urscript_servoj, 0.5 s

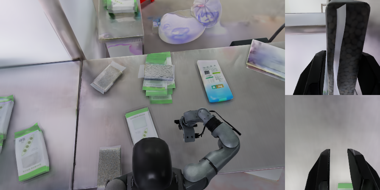R joints -82 -73 67 2 -21 -58 66, 255 -170 85, 5 3 -100, -1 100 3, 19. L joints 76 34 -14 -19 70 6 70, 16 199 76, 99 0 -15, -15 1 -99, 31. Camera -17 29 1001, 46 0 -89, -5 -100 -2
servoj([-1.4277, -1.2727, 1.1776, 0.0345, -0.3632, -1.0114, 1.1449]) # right
rq_move(195) # right
servoj([1.3203, 0.5897, -0.2414, -0.3370, 1.2300, 0.0971, 1.2132]) # left
rq_move(157) # left

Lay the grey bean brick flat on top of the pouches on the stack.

rq_move(193) # right
servoj([1.2865, 0.7279, -0.1719, -0.4346, 1.2326, 0.0636, 1.0955]) # left
rq_move(255) # left
